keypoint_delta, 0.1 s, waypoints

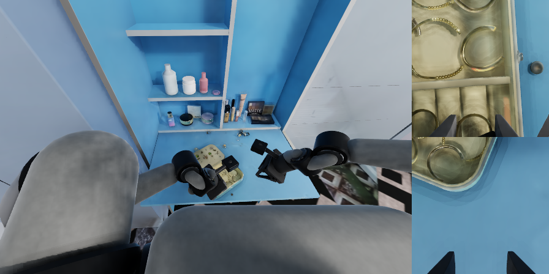R 203 478 283, -39 89 24, 54 1 84, 29. L 51 520 249, 40 88 24, 51 0 -86, 20. Base. Camera 563, 0 72 70, 100 0 0

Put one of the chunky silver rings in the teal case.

R501494508500500505500498505 L499505501506501488492502509 B499500500
